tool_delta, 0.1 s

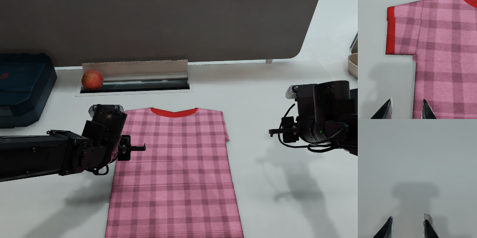R 287 513 477, -1 72 69, 100 -4 7, 31. L -168 547 447, -9 72 69, 100 7 6, 31. Camera 606, 0 71 71, 100 0 0

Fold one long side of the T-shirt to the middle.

R503500499500502500501 L505500499500502500501
